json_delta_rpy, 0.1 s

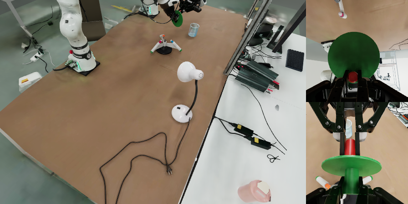R 463 -4 291, 22 58 -79, 94 -35 0, 28. L 480 41 337, -31 -85 -41, 94 -34 0, 20. Camera 862 -1159 882, -23 54 -81, 88 48 7

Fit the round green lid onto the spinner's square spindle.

{"right": {"grip": 0.00}, "left": {"position": {"x": -0.4, "y": -0.1, "z": 0.4}, "rotation": {"roll": 0.0, "pitch": -0.1, "yaw": 0.2}, "grip": 0.00}}
